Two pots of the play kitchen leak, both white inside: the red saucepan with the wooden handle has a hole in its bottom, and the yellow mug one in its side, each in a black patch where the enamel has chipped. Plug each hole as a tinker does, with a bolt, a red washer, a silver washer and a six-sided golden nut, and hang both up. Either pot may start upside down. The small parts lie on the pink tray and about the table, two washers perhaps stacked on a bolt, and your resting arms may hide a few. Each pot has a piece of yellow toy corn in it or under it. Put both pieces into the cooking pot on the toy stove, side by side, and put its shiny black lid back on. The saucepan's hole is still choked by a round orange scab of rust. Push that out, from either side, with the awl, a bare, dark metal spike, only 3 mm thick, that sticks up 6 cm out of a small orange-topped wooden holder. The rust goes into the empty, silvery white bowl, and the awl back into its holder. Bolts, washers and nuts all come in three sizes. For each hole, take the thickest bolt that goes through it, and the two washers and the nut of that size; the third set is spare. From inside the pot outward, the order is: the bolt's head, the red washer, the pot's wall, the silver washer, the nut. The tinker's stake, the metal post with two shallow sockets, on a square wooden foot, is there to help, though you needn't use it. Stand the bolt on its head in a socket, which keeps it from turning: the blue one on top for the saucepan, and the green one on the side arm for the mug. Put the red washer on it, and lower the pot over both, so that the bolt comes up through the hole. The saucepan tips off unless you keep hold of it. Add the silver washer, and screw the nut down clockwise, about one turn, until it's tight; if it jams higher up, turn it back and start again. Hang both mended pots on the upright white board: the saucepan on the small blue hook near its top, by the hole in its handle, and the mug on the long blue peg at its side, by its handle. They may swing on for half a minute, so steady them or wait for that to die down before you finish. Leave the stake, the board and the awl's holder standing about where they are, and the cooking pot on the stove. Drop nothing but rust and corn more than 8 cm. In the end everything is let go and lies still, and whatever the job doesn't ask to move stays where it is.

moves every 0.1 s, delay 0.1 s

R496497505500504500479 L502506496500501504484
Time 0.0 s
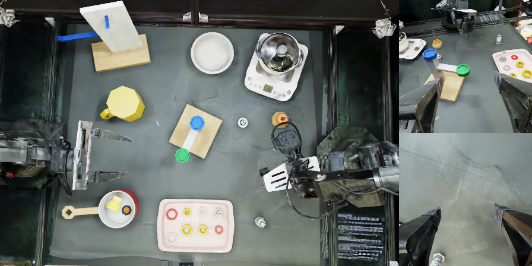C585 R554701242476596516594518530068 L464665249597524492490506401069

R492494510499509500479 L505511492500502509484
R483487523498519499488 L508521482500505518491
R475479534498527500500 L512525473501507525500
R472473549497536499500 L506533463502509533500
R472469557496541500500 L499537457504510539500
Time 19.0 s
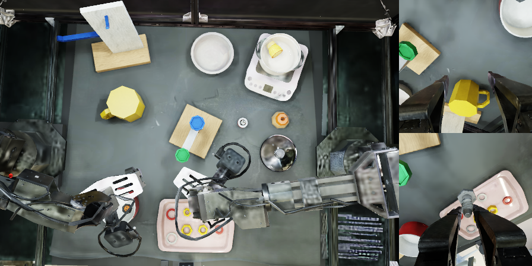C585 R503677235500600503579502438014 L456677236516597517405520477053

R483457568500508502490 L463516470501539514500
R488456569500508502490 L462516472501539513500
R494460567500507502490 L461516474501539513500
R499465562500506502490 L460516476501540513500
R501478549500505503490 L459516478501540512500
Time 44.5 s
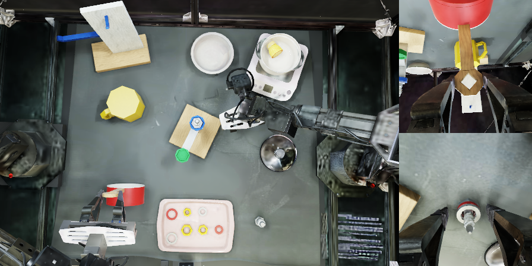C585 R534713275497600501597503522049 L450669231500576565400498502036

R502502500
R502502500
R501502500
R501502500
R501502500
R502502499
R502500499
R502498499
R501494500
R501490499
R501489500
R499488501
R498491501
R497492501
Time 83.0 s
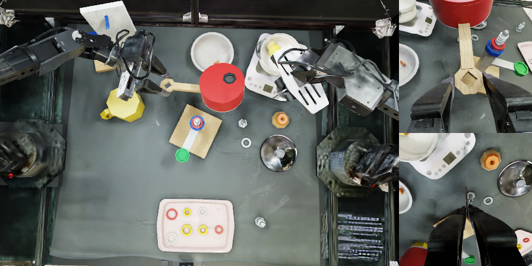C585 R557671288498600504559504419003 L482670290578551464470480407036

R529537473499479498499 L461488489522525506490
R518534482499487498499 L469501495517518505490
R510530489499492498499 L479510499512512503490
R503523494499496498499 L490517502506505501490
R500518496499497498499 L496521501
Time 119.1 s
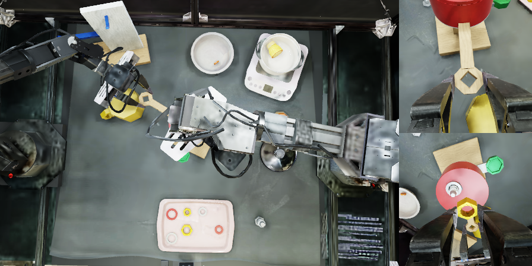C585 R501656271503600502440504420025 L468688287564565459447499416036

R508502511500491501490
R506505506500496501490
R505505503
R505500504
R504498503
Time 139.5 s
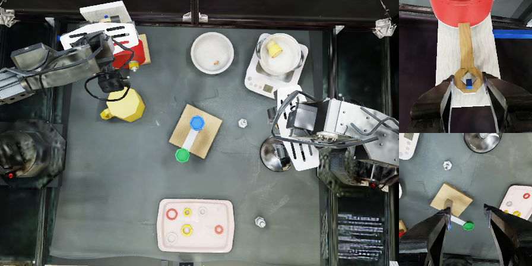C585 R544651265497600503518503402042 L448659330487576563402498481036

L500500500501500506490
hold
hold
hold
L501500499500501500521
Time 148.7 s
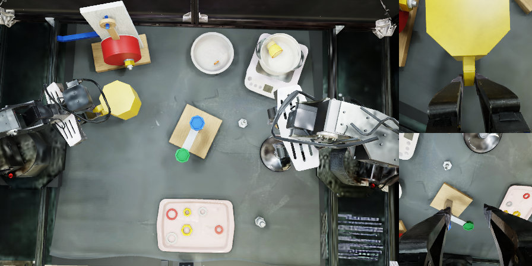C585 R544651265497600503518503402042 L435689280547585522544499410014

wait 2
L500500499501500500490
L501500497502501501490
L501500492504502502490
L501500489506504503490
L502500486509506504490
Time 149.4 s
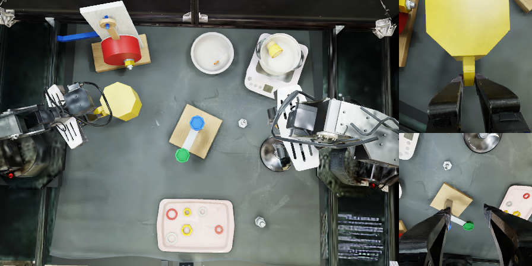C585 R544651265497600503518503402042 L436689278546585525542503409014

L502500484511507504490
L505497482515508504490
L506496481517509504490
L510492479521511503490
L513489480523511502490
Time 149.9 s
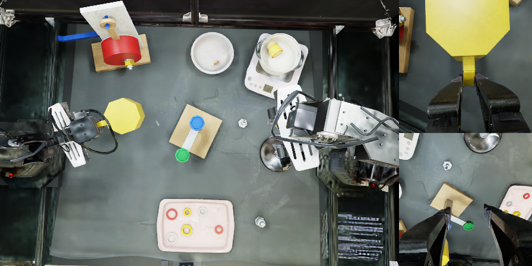C585 R544651265497600503518503402042 L439687269546581537532524408014

L517485476526513501490
L519483473528513501490
L522481469532514500490
L523482466535516500490
L524485465537517499490
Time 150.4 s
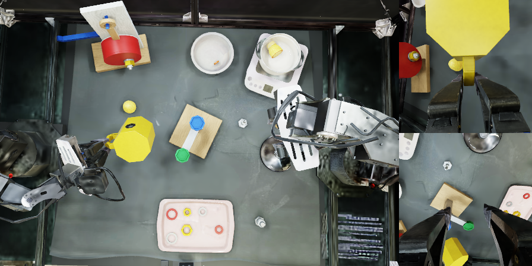C585 R544651265497600503518503402042 L447681256555561556510562422014

L525488466538517498490
L526495469540518498490
L527499472541518498490
L526504476537517499490
L523507480533517499490
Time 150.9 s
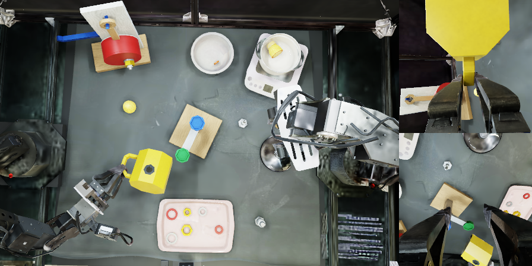C585 R544651265497600503518503402042 L459681242573525564493595470014

L519508485528514500490
L515507488523512500490
L510503492516508499490
L506500496511506498490
L502497499506503498490
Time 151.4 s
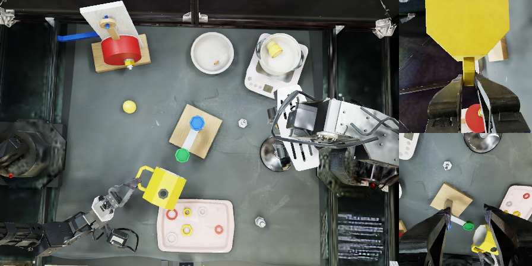C585 R544651265497600503518503402042 L465686236583508555488599503014

L500495502503501498490
L499494503
L499494504
L499494504
L498494504
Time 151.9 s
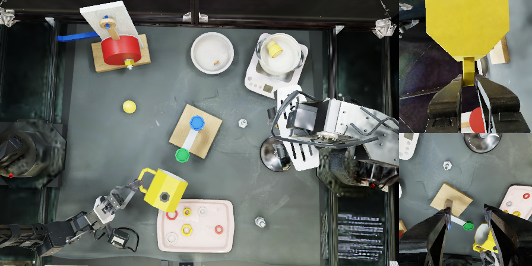C585 R544651265497600503518503402042 L466686235584506554489599506014

L498495505
L498497504
L499497504
L499498503
L499499502
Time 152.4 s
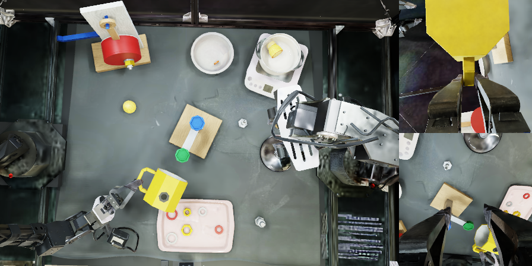C585 R544651265497600503518503402042 L466685236584505554490599506014

hold
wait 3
R496506502501499500493
R494512505501499500493
R490526511
R487538515500499498500
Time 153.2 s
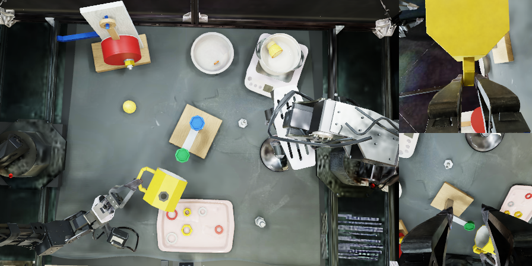C585 R542655266497600503519504402036 L466685236584505554490599506014

R486552521
R487560523500499498500
R491562523
R495562521500498498500
R498554516
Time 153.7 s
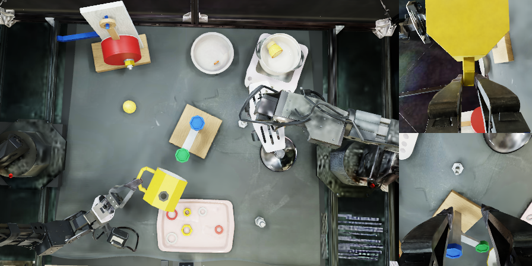C585 R536680275499600503521503402036 L466685236584505554490599506014

R501548511
R502537506
R502529503
R502519501
R503513501
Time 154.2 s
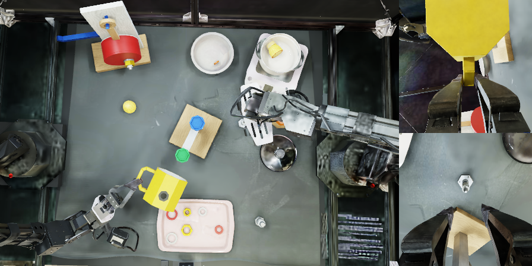C585 R536696277500600503521503402036 L466685236584505555490599506013

R503506501
R503503501
R502501501
R502500501
R502500501
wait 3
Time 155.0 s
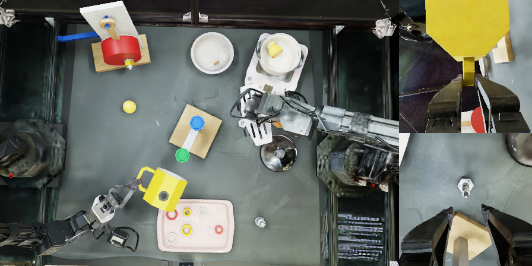C585 R536697278500600503522503402036 L466685236584505555490599506013

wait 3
R500502500
R501505501
R502511501
R502517501
R502520500
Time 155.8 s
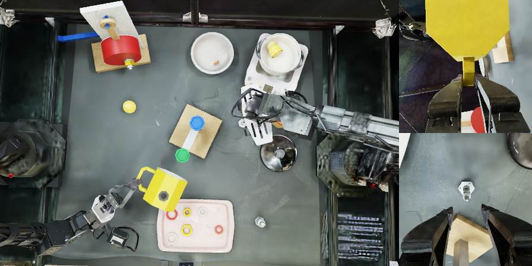C585 R537700278500600503522503402036 L466685236584505555490599506013

R502521500
R502518499
R502514500
R501509500
R501507500
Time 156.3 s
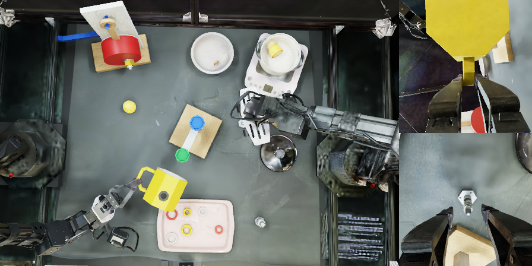C585 R537706278499600503522503402036 L466685236584505555490599506013

R501504499
R500503499
R501502499
R501502499
R501502499500500499465
R501502499500500499465
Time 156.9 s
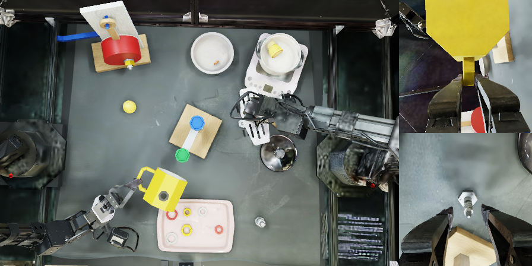C585 R537707278500600504522504402021 L466685236584505554490599506013

R501502499500500499480
R500501499500500500490
R501501499500500499491
R501501500500500499491
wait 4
R500497499
R501493500
R498481499
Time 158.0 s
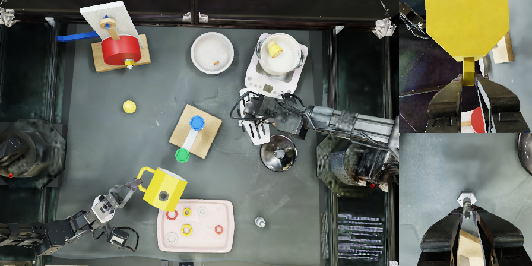C585 R538707278501600503522503402011 L466685236584505554490599506013

R494468498500499501491
R485455493499496500491
R477447487499492499491
R466446474498486496491
R460447466498482495491
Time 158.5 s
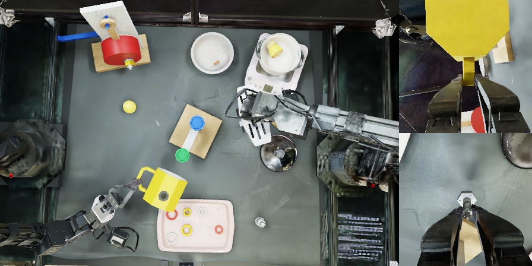C585 R533692275507600501529499404011 L466685236584505554490599506013

R453453461498482496491
R449457462498483498491
R442462468499486502491
R437465472500488506491
R438470476501490508491
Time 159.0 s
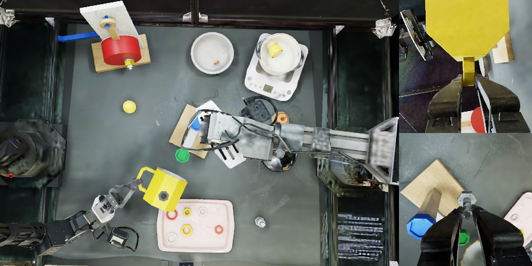C585 R510676261511599501550496413011 L466685236584505554490599506013

R441474478501492510491
R454485482501494509491
R465495485501495508491
R479503490500496506491
R488508494500498505491
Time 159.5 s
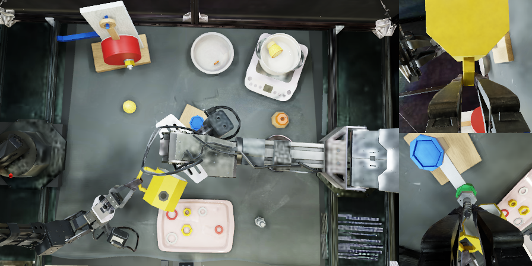C585 R492674254502600503556501417011 L466685236584505555490599506013

R493505496500498504491
R497505496
R499500496
R499497496
R499494496
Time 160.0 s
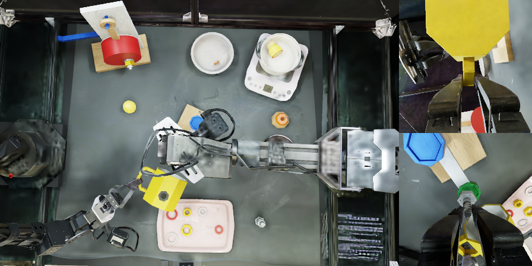C585 R491678254501600503557502418011 L466685236584505555490599506013

R498493496
R498493496
R499493496
R498493496
R499493498
R499494498
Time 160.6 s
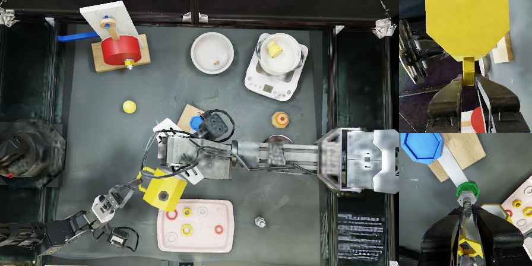C585 R491678253501600503558502418011 L466685236584505555490599506013

R499494500
R499495499
R499497500
R499498500
hold
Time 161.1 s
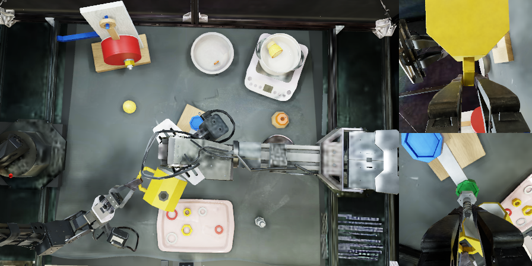C585 R491677253499600503558503418011 L466685236584505555490599506013

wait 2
R500502500
R500505499
R500509499500499500491
R502514498
R502513498
R503512499
R503510500
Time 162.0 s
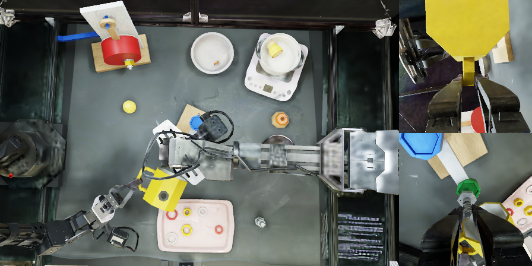C585 R490679253498600503558504419011 L466685236584505555490599506013

R503507501
R502506500
R503506500
R503505500
R503506500
R502504500
R502504500
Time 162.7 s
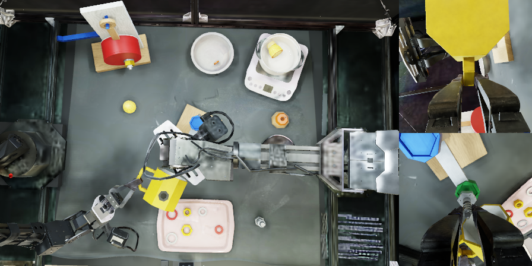C585 R490680253498600503558503419011 L466685236584505555490599506013

R501504500
R501503500
hold
hold
R500502500
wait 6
R500501500
R500502500
R500503500
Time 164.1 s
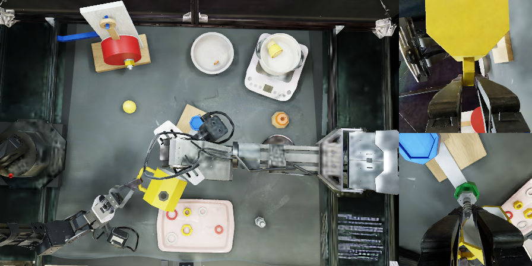C585 R491681253499600503558503419011 L466685236584505555490599506013

R501504500
R501504500
R501504501500499500491
R501504501
R500505501
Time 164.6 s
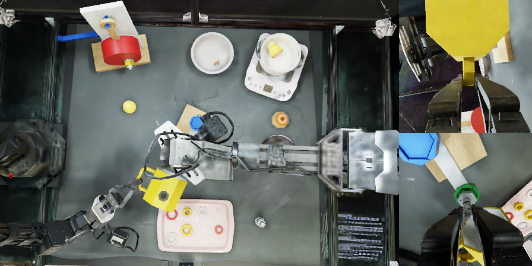C585 R491682253499600503559503419011 L466685236584505555490599506013

R501503501
R501504501
R501505500
R501505500
R500500500
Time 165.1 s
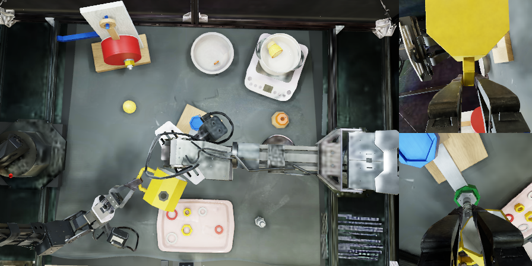C585 R491683253499600503559503419011 L466685236584505555490599506013

hold
R500499500
hold
R500498500
hold
R500498500500500500527
R500498500500500500527
R499497500500500501520
R499498500
hold
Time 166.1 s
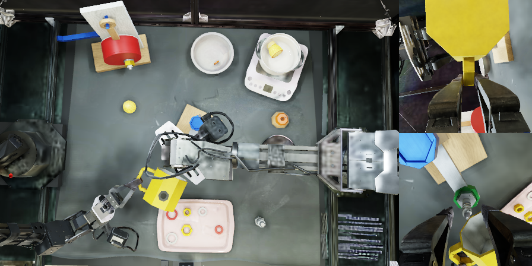C585 R491683253499600503559503419036 L466685236584505555490599506013

hold
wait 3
R500492500
R500486500
R501475498500497500500
R502467497500495500500
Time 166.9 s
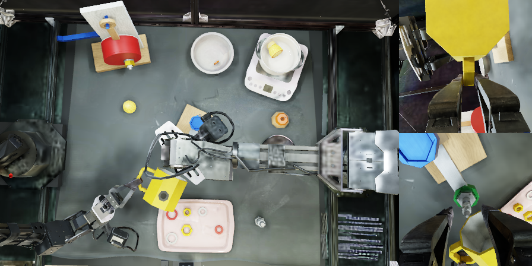C585 R491681253500600503560503420036 L466685236584505555490599506013

R507467489500487499507
R512471482500479498507
R519483475500470496500
R524492471500464495500
R529500470499460494500
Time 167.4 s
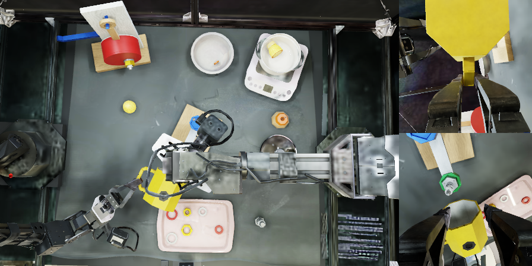C585 R496671244503600503585499447043 L466685236584505555490599506013

R532505470499459493500
R532507473498459493500
R531508474498459494500
R525511472498459495500
R519513470497459498500
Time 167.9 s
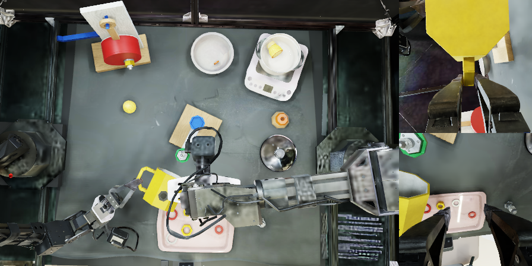C585 R508674229510599504599490512043 L466685236584505555490599506013

R511517467496458500500
R507520466496458501500
R505521464495459502500
R505523464496459503500
R506524463496459503500
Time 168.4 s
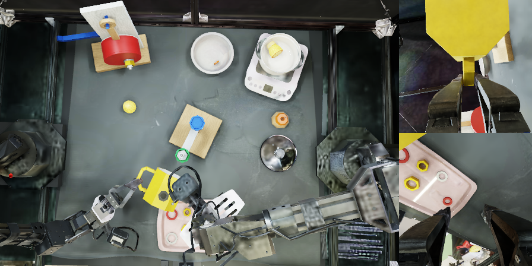C585 R512681212504600502569496572043 L466685236584505555490599506013

R508525463496458502500
R509526466497461502500
R510528468498463502500
R508530475499471501500
R507533481499478500500
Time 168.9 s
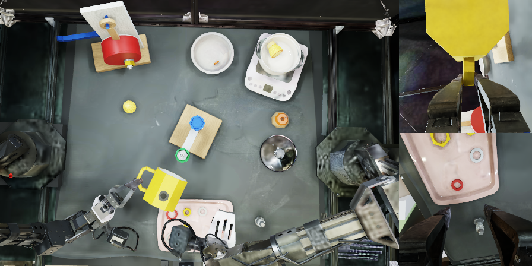C585 R516689196498600498515502599043 L466685236584505555490599506013

R505533491500488500500
R503532496500495499500
R502526500
R502521502
R502515501
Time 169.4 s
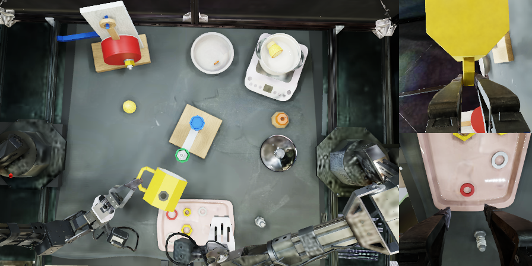C585 R517699193497600497504503600043 L466685236584505555490599506013

R502510501
R502508502
R502507502
R502507502
R502507503
R501506502
